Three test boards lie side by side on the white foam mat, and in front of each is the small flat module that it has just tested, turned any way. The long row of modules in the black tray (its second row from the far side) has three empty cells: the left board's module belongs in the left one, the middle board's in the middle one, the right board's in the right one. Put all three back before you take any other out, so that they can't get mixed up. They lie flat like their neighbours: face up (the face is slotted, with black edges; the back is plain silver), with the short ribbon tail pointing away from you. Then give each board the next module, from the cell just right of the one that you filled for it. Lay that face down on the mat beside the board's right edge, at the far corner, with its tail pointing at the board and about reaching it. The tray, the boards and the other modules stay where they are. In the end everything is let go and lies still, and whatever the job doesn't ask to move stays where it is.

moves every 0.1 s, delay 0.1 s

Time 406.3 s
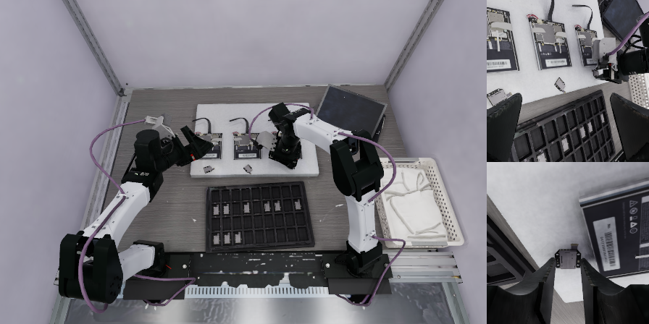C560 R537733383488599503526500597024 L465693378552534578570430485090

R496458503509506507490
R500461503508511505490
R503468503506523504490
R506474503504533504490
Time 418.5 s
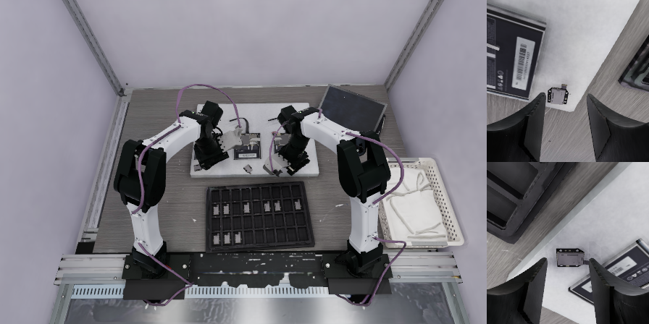C560 R539731379481597483431500572041 L464726381515598510535504406042

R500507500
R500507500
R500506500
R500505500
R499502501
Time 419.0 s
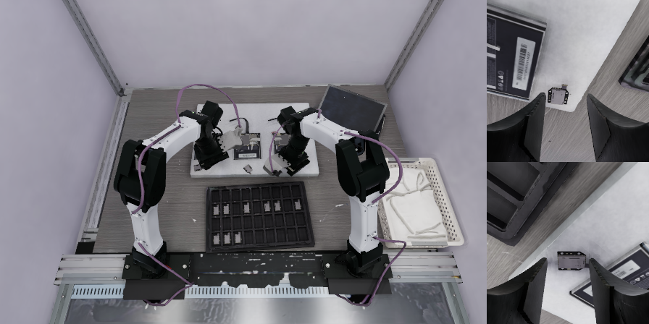C560 R539732378482597481431501572041 L464726381515598510535504406042

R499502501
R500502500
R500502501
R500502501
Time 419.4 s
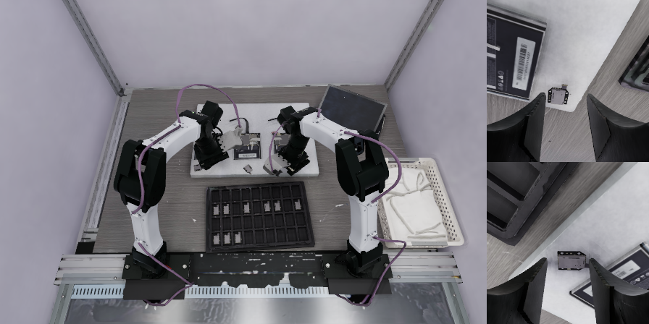C560 R539732378482596481431501572041 L464726381515598510535504406042

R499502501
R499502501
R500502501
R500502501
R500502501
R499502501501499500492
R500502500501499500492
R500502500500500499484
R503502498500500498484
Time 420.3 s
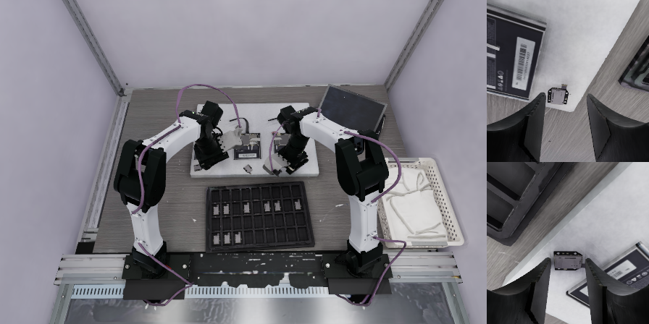C560 R538733379481596482430500572030 L464726381515598510535504406042

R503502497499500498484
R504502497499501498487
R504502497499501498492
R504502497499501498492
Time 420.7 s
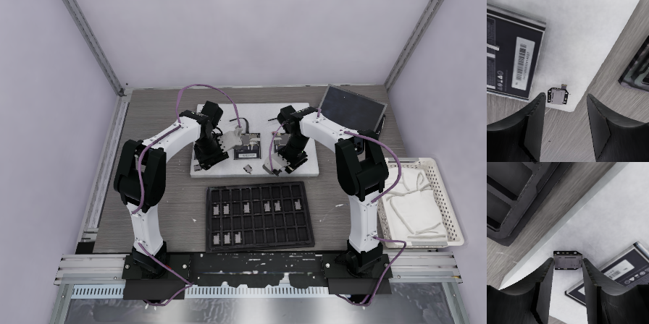C560 R538733379480596482430499572027 L464726381515598510535504406042

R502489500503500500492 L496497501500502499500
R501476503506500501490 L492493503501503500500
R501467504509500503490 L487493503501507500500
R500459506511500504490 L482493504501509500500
